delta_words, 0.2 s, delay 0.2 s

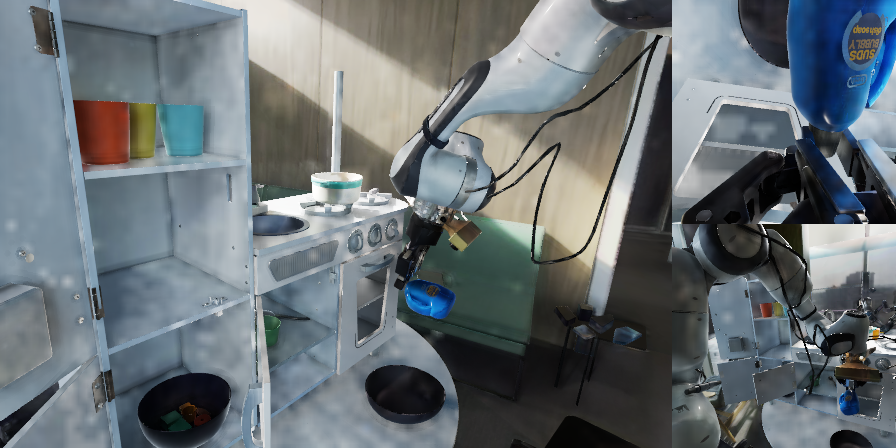R 164 355 820, -25 96 12, -52 -3 -85, 23. Camera 677, 1 26 96, 100 -4 0

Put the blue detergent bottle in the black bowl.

R left 1 down 58 away 10 tipaway 1 cw 1 close 23
